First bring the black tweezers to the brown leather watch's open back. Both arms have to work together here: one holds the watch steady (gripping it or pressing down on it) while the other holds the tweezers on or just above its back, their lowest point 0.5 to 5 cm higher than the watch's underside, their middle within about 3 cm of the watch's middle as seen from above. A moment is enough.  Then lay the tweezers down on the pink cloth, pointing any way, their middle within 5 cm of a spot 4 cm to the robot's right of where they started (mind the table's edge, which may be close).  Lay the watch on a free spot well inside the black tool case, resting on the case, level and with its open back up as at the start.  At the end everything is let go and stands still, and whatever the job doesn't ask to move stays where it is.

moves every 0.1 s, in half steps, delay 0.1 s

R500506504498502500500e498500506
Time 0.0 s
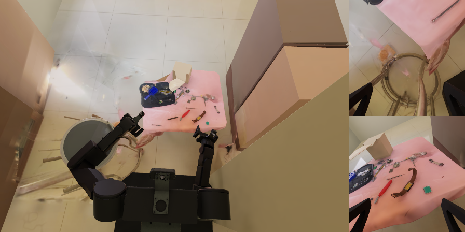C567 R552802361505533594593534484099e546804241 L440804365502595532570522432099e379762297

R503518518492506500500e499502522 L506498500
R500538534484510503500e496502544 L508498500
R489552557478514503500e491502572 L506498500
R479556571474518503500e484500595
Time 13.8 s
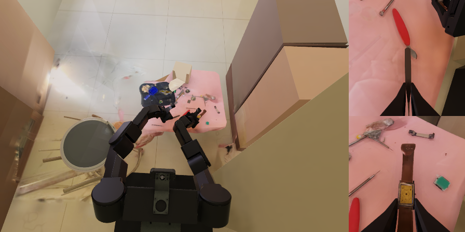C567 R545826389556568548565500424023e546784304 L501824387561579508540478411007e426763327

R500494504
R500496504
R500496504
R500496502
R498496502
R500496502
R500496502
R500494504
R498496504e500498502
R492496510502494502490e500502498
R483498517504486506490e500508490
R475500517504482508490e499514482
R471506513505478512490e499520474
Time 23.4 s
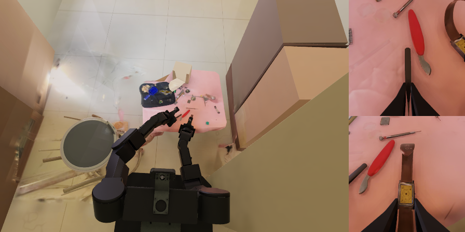C567 R529832378520568570595504469023e539802270 L506833390550579535558500418007e429770322

R512504507 L490512494
R512504507 L488514497
R512504507 L490512496
R512504507 L490512494
R512504507 L488512495
R512504507 L490512496
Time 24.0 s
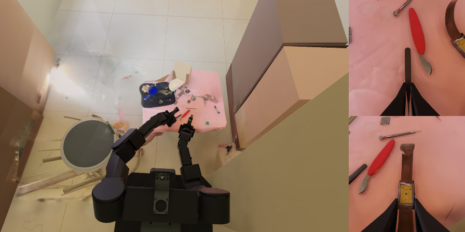C567 R530832378521567571595503469023e540801271 L506833390550579535558500418007e429770322

R508502506 L492512494
L490512494
L490512494
L492512494
L492512494
L490512494
L490512494
L490512494
R500502498500500500529 L492512494500502502534
R500502498500500500529 L492512494500502502534
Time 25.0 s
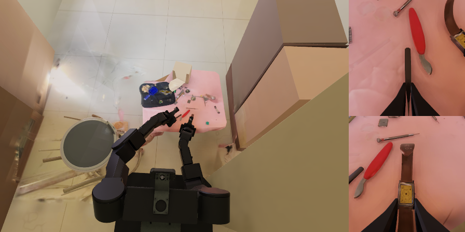C567 R531832379521567571595502469025e541801272 L506833390551579535558500418012e429770322

R500500498500500500525 L490512496500500504528
R502500498500502500507 L488512499500500504508
L490512496
L488512497
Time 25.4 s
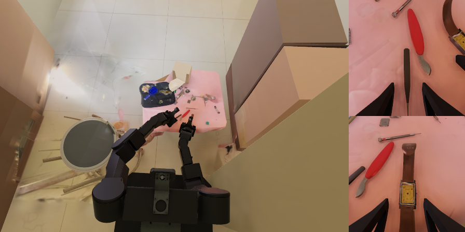C567 R530832379521567571595502470049e541801272 L506833390551578536557500418039e428770322

L488512497
R502476498 L492472502
R502452498 L496432506
R500428502 L507394518
R498408508508498500500e529494519 L517378527506500496500
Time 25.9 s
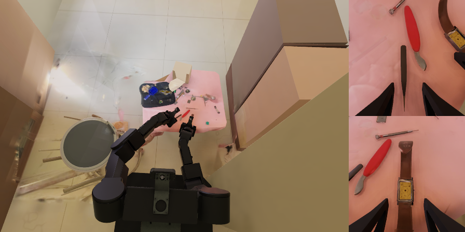C567 R531829377521571567595501469050e542801273 L506828388547582532557499418039e427769322

R498428510510498500500e527494517 L517404529508500496500
R499448516512496497500 L509440524508500494500
R494474506506500502500 L500480510
R492482504 L496488508
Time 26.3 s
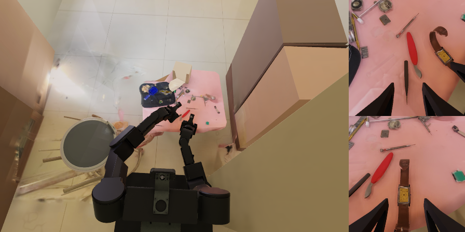C567 R532823378522569568595500469050e545800274 L508817391549580534557500418039e426767324

R492480506 L496490506
R492480504 L496490506
R492480506 L496490506
R492480506 L496488506
R492480506 L496488506
R492480506 L496488508
R492480506 L494490508
R492482504 L496490506
R494488504 L496490506
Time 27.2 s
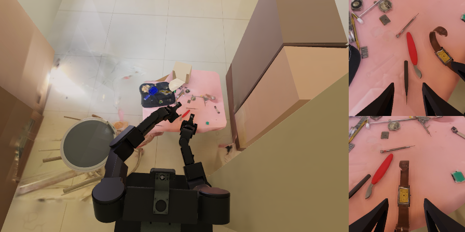C567 R532821378522569569595501469050e545800274 L508817391549580534557500418039e426767324

R496492502 L496488506
R496496502 L494490506
R496496502 L496490506
R496496502 L494490508
R498496502 L494488508
R498496502 L496490506
R498496502 L496490506
L496490506
L496488506
R508490504e502500500 L496488506
R531470515506502506500e504500500 L494492506
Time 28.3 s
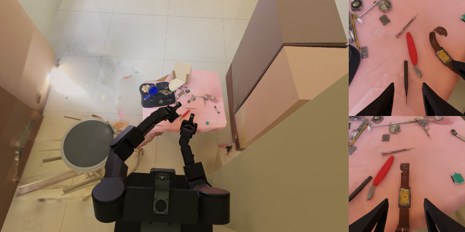C567 R532820379521568570595501469050e545800274 L509817391549580534557500418039e426767324

R567438525514504509500e506500500 L494492506
R605410529521510513500e508500500 L494492506
R625392524525512513500e508500500 L494494506
R635388512527512511500e508500500 L494494506
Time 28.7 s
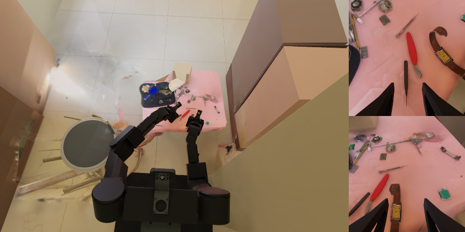C567 R546806384518562577594511469050e546800274 L509817391549580534557500418039e426767324

R634398498524514507500e508500500 L494494504
R617418486520514501500e508500498 L494494504
R579448486512510499500e508500498 L494494504
R540476490506504500500e506500498 L494494504
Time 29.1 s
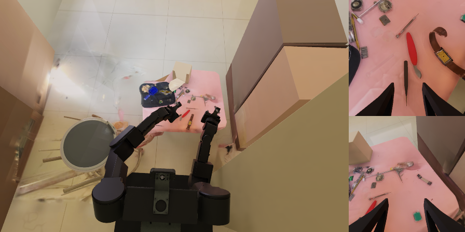C567 R565790383521552583592518465050e546800274 L509817391549580534557500418039e426767324

R514494495 L494494504
R512500495 L496496504
R512502495 L500496502
R510502496 L500496502
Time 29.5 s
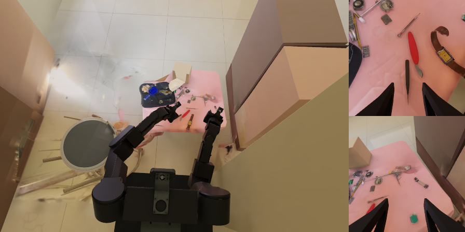C567 R566789383521551583592519466050e546800274 L508817391549580534558500418039e426767324

R510502496 L502496502
R510502496 L500496502
R510502496 L500496502
R510502496 L500496502
R510502498 L500496502
R508504498 L500496502
R504504498 L500496502
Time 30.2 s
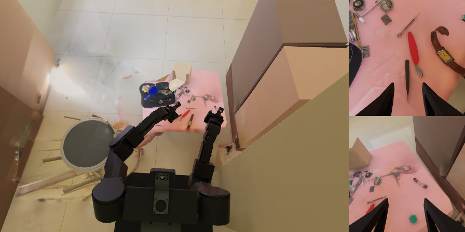C567 R567789383521551583592519465050e546800274 L508817391549580534558500418039e426767324

R502504498 L500496502
R502504498
R502504498
R502504498
R502504498
R502504498
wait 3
L504502500e504500500
L514508499500494500500e512506497
L528516495502486500500e526514493
L545526486502482498500e537524488
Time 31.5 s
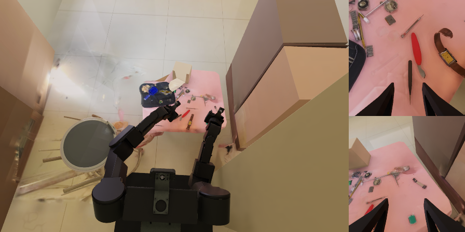C567 R567789383522551583592519465050e547800274 L506816395546579540564501423039e427768324

L573530469504482494500e555534481
L586542450504482494500e565544473
L583550440502478496500e567548467
L575540442502474494500e568544465
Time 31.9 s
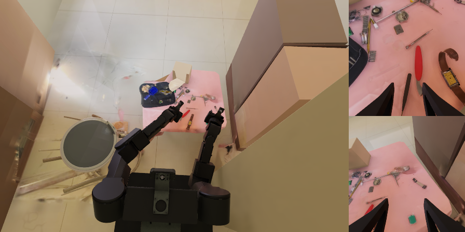C567 R567789383522551583592519465050e547800274 L515819394539575553578503438039e435772321

L575528442504476494500e568540465
L571520439506476494500e566536463
L565518437506476494500e562534461
L557514437506480494500e556530463
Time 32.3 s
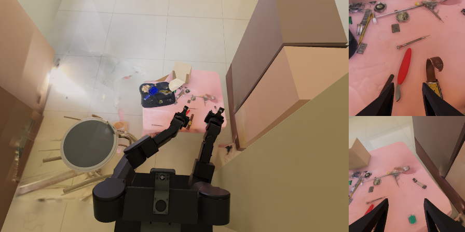C567 R567789383522551583592519465050e547800274 L524820388529570566591503458039e446778316

L549510442504484494500e548524466
L538508450502490496500e537520472
L532508460500496498500e527514479
L525510471e517510485
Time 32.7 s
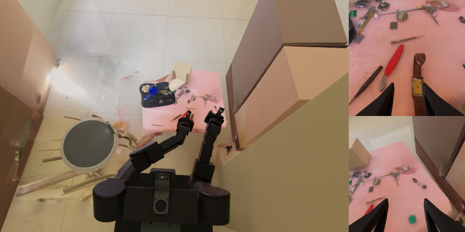C567 R567789383522551583592519465050e547800274 L528820383523567571595501468039e452781312

L521512475
L519514477
L519514477
L519514477
L519514477
L519514477
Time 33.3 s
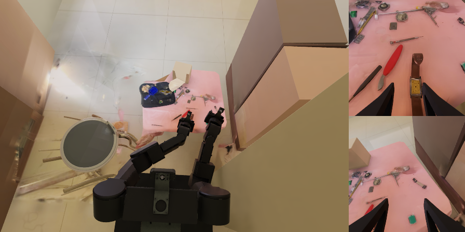C567 R567789383522551583592519465050e547800274 L529820382523566571595501468039e453781312

L515512481
L506506490
hold
hold
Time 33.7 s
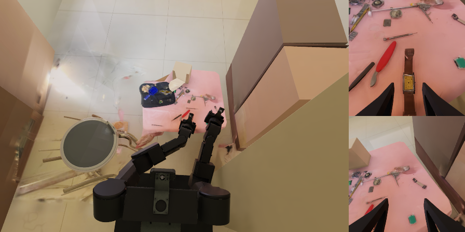C567 R567789383522551583592519465050e547800274 L531821380525567570594500467039e454782311

hold
L498522498500500500511
L500538498500500500511
L498548494496500502507
L498534494494498500500
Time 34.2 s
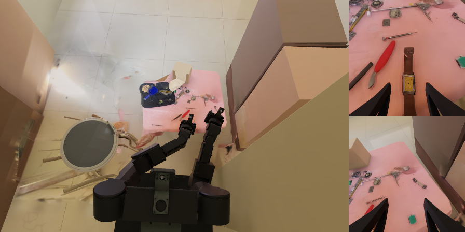C567 R567789383522551583592519465050e547800274 L531825379525566571594502466049e455782310

L500522498
L502518500e504492508
L502522500e504492510
L496516506
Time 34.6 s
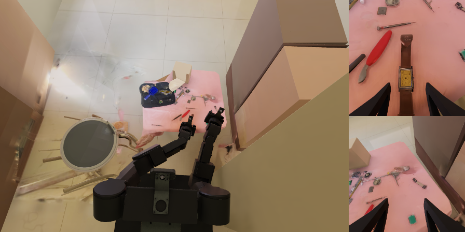C567 R567789383522551583592519465050e547800274 L532830377526567570594499466049e456783309

L494516508
L498514506
L502512504
L502504504
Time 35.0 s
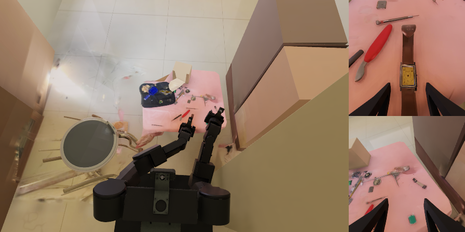C567 R567789383522551583592519465050e547800274 L531833378525566571594501466049e456783309

L500502506
L498500506e501490512
L498502504e501490512
L498504504
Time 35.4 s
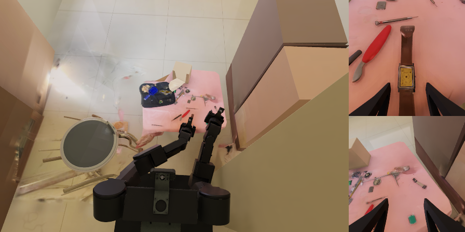C567 R567789383522551583592519465050e547800274 L532833378525566571594499467049e457782309

L494502508
L492502506
L492504506
L494504506
L494504506
L494504506
L492504506
L494504506
L492506502
L492506502498500502460
L494506502498500502460
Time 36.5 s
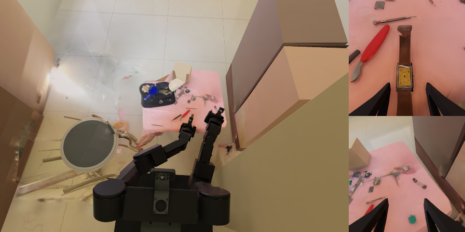C567 R567789383522551583592519465050e547800274 L532833378525566571594500467037e457782310

L496504502500502502463
L496504504498500502478
L494504504498500502478
L492504504498500502478
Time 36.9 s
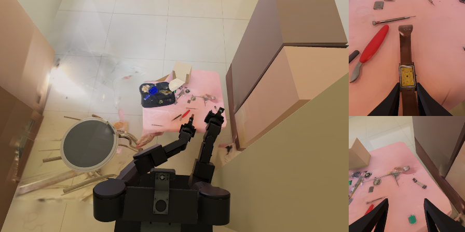C567 R567789383522551583592519465050e547800274 L532833378526566570594500466023e456781310

L484462511
L483418515
L468416542506500498490
L457424570512500495490
L445450571506498498490
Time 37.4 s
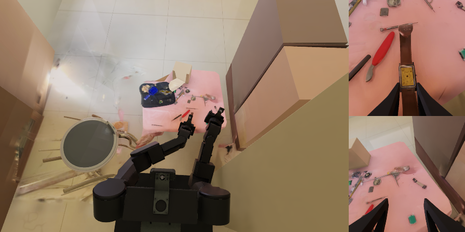C567 R567789383522551583592519465050e547800274 L529823381525568569594501465023e451779314

L437466571
L435468575504494498490
L436470577504494500490
L434476577504494500490e462464534
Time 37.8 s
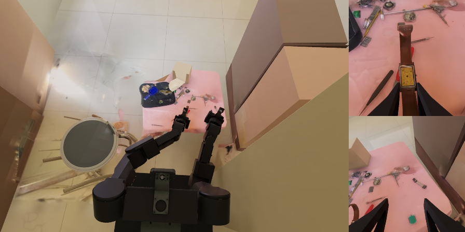C567 R567789383522551583592519465050e547800274 L520820391526568568593500464023e445775319

L426480578504494500490
L420480578504494504490
L421486570502494502490
L423486568
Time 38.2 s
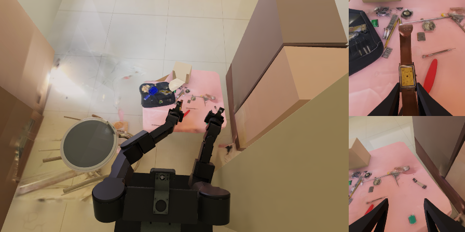C567 R567789383522551583592519465050e547800274 L510820401526568568594500465023e439770323

L419484570504494500490
L411486568504494500490
L411488562502494500490
L409492560502494500490
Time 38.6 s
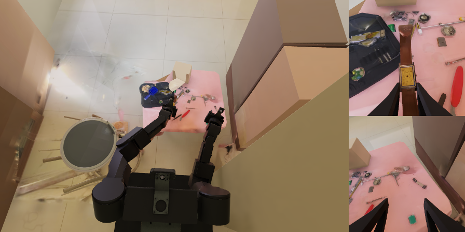C567 R567789383522551583592519465050e547800274 L498820410526568568593500464023e434767325

L411492558504494500490
L409494556504494500490
L414494550502494500490
L432490541502494500490
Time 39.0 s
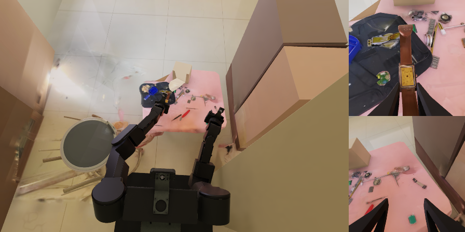C567 R567789383522551583592519465050e547800274 L486823417527568568593500464023e429764326

L444484537502494498490
L454484534
L450482536504496500490
L448482535504494500490
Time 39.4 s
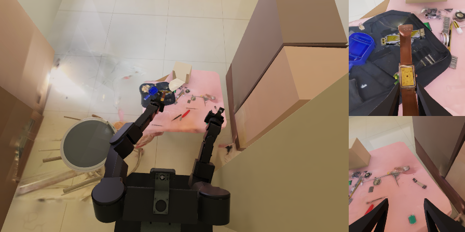C567 R567789383522551583592519465050e547800274 L480824420527568568593499463023e427763327

L453482530504494500490
L463484526504494498490
L469480525
L469480523
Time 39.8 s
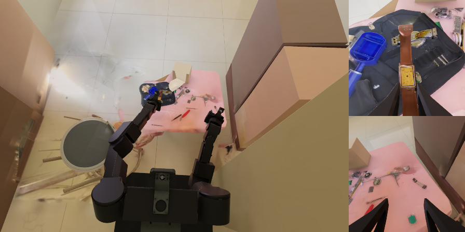C567 R567789383522551583592519465050e547800274 L475825422526568568593500464023e426761328

L467478526
L467478526
L469478523
L475478521
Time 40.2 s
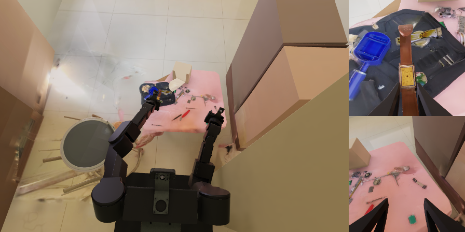C567 R567789383522551583592519465050e547800274 L473826423526568569593500464023e426761328

L481476519
L483476519
L485474519
L485474519
L485474519
L485474519
L485474519
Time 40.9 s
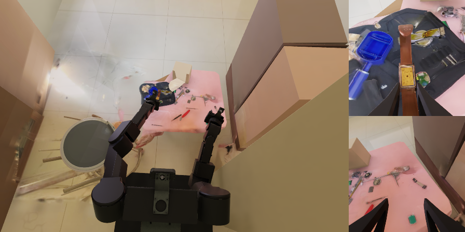C567 R567789383522551583592519465050e547800274 L472825423526568569594499465023e426760328

L487480515
L492492506
hold
hold
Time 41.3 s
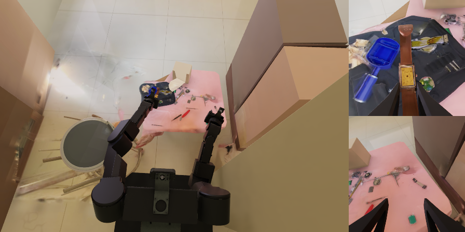C567 R567789383522551583592519465050e547800274 L470823425526567570594500466023e425759329

hold
L500516500
L500528500
L496536500
L510530498
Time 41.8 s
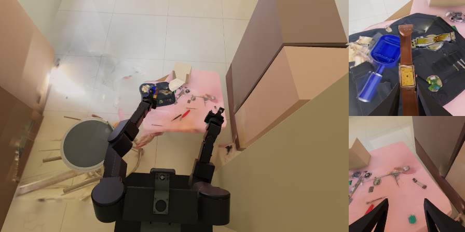C567 R567789383522551583592519465050e547800274 L467827426524566571595500467023e426759329

L520516499
L518512499
L514512499
L514516499
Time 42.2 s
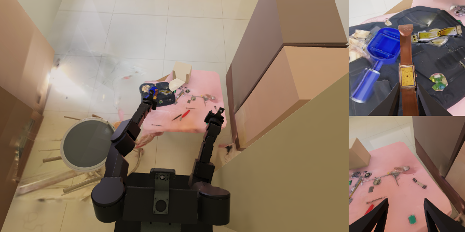C567 R567789383522551583592519465050e547800274 L467830426525566571595499468023e430759330

L518516499
L514516497
L512510497
L510504498
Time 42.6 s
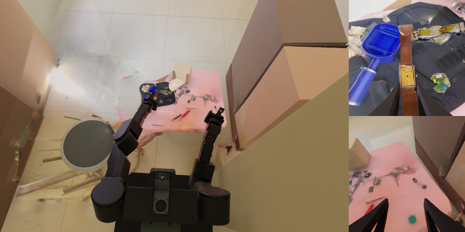C567 R567789383522551583592519465050e547800274 L468832426525566571595498468023e433758331

L512504497
L514504495
L512504495
L514502495
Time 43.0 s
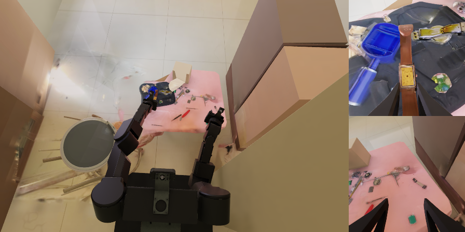C567 R567789383522551583592519465050e547800274 L467832426525566571595499468023e434758331

L514502495
L512504495
L514502495
L512504495
L514502495
L514504495
L514502495
L512504495
L514504495
L518504495
L526502493
L526502493
L528502493500506500490
L524506491498506500490
L522506491
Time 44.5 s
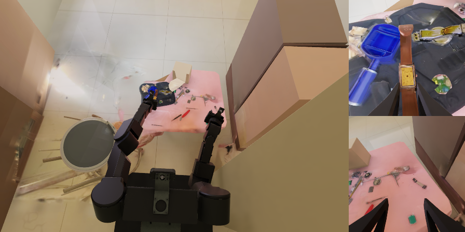C567 R567789383522551583592519465050e547800274 L468832426525566571595499468023e434758331

L520506493
L520504493
L522504493
L522504493
L520504493
L520504493
L520504493
L520504493
L520504493
L518504493
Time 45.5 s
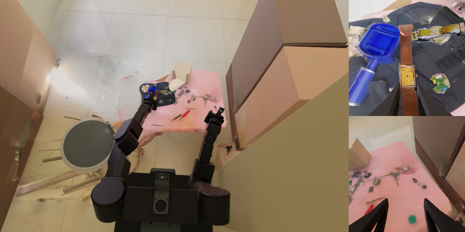C567 R567789383522551583592519465050e547800274 L468832426525566570595499467023e434758331

L516504495
L512502497
L504504498
L502506496
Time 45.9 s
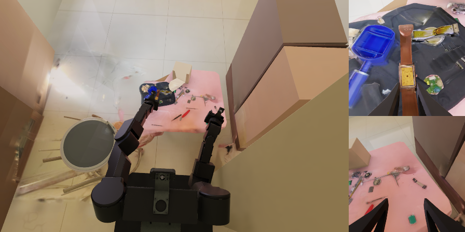C567 R567789383522551583592519465050e547800274 L471831426526566570594498466023e435758331

L500506496
L500506496
L498504498
L498504498
L498506498
L498506498
L498506496
L500506496
L498506498500500502522
L498504498500500502522
L500506496498500502520
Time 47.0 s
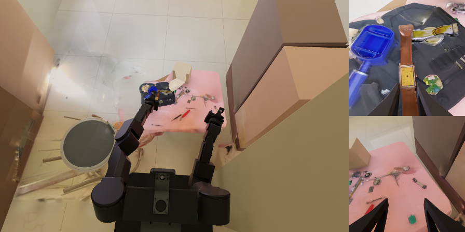C567 R567789383522551583592519465050e547800274 L471831426526566570594499467040e435758331

L500506496
L500504498
L500504498
L500504498
L498482498
L496458498
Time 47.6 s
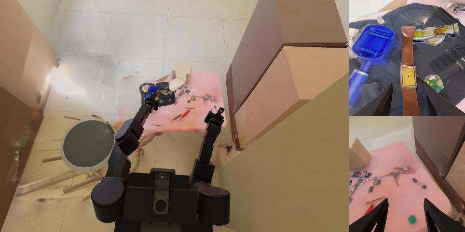C567 R567789383522551583592519465050e547800274 L470831426524568569595500468043e432758331

L502404504506504496500
L486390499
L494426496504504496500
L506466500504504496500
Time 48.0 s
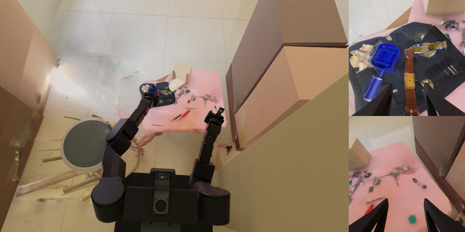C567 R567789383522551583592519465050e547800274 L470813427525566571594501466043e423757329

hold
hold
hold
hold
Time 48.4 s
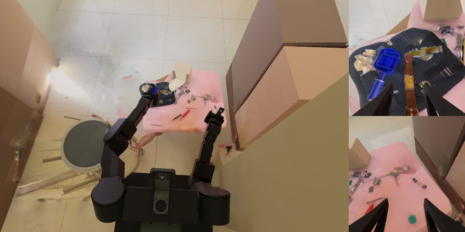C567 R567789383522551583592519465050e547800274 L470813427525566571594501466043e420757329

hold
hold
hold
hold
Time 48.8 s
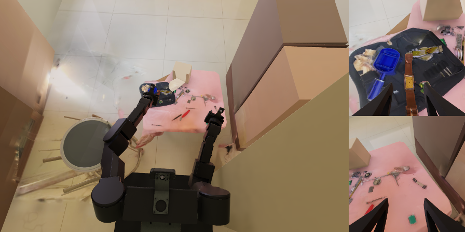C567 R567789383521551583592519465050e547800274 L470813427525566570594500466043e420757329

hold
hold
hold
hold
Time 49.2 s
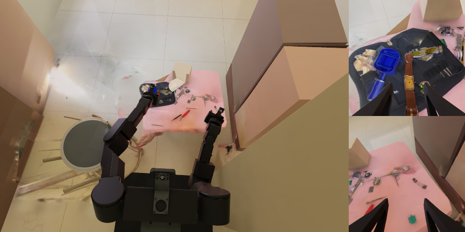C567 R567789383522551583592519465050e547800274 L470813427525566571594500466043e420757329

done
